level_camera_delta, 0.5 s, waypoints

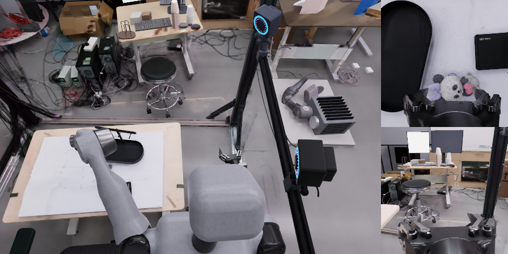R 210 1171 658, -22 27 94, 97 -2 23, 88. L -482 1199 544, 1 100 0, 14 0 -99, 87. Camera 1307, 0 83 56, 100 0 0

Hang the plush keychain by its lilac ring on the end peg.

L511525495499501501493
